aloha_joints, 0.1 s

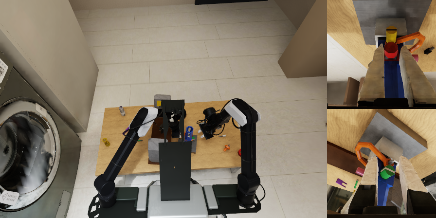R joints 20 104 -52 -1 8 84, 322 -180 375, 10 30 -95, -91 -36 -21, 25. L joints -47 136 -116 39 3 -118, 324 -45 375, -7 -29 -96, 98 -21 -1, 21. Camera -189 39 1439, 56 1 -83, -3 -100 -3
[-0.815, 2.370, -2.022, 0.688, 0.044, -2.065, 0.21, 0.341, 1.820, -0.902, -0.023, 0.132, 1.470, 0.25]

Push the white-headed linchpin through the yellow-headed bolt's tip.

[-0.815, 2.370, -2.022, 0.688, 0.044, -2.065, 0.20, 0.287, 1.836, -0.941, 0.018, 0.121, 1.145, 0.25]
